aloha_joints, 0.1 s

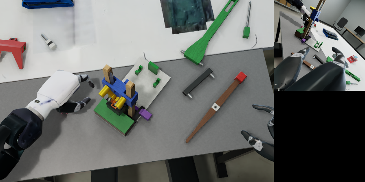R joints 7 -62 32 -25 5 -19 -44, 320 -249 177, 52 84 -16, 77 -38 51, 57, tips 21 83 175, 23 157 190, 2 93 123, -16 98 125, -34 101 121. L joints -37 47 -47 0 11 0 -6, 460 119 65, 2 -66 -75, 81 -42 40, 27, tips 11 92 169, 14 139 181, 20 94 118, 37 92 111, 53 94 119. Camera 182 26 1018, 27 -3 -96, -11 -99 0
[-0.646, 0.819, -0.828, 0.000, 0.186, 0.009, -0.099, 0.31, 0.011, 0.092, 0.169, 0.014, 0.139, 0.181, 0.020, 0.094, 0.118, 0.037, 0.092, 0.111, 0.053, 0.094, 0.119, 0.129, -1.085, 0.565, -0.435, 0.094, -0.323, -0.775, 0.65, 0.021, 0.083, 0.175, 0.023, 0.157, 0.190, 0.002, 0.093, 0.123, -0.016, 0.098, 0.125, -0.034, 0.101, 0.121]

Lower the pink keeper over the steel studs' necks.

[-0.742, 0.859, -0.868, 0.066, 0.123, -0.014, -0.268, 0.36, 0.011, 0.092, 0.169, 0.014, 0.139, 0.181, 0.020, 0.094, 0.118, 0.037, 0.092, 0.111, 0.053, 0.094, 0.119, 0.129, -1.085, 0.565, -0.435, 0.094, -0.323, -0.775, 0.66, 0.020, 0.083, 0.175, 0.023, 0.157, 0.190, 0.002, 0.093, 0.123, -0.016, 0.098, 0.125, -0.034, 0.101, 0.121]
